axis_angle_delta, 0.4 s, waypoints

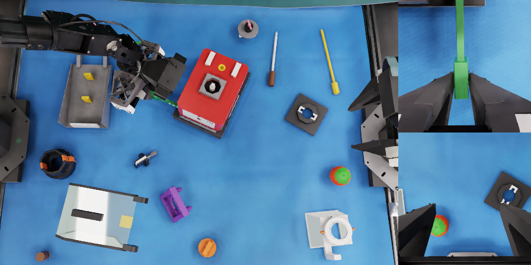R -10 -266 225, 0 49 -87, 100 0 0, 59. L 108 106 40, -13 -23 -97, -91 40 2, 11. Camera -153 3 790, 22 -1 -97, 1 -100 1

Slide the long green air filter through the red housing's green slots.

right position: 0.0 0.0 0.0; rotation: -0.25 0.56 -0.79 0.1; gripper: 6.0
left position: -0.4 -1.1 0.1; rotation: -0.68 -0.14 0.72 0.3; gripper: 0.0
